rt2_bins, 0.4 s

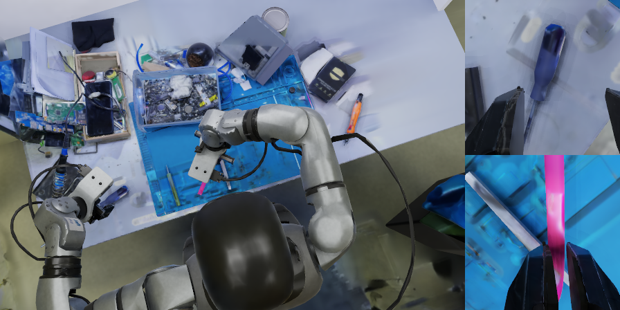R 244 5 48, -17 12 -98, 65 76 -2, 9. L 217 269 93, 19 -29 -94, -83 -56 1, 47. Camera 42 24 1045, 19 -6 -98, -29 -96 0

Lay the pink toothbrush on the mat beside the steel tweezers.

0 129 108 129 128 129 184 255 128 128 128 128 128 128 110
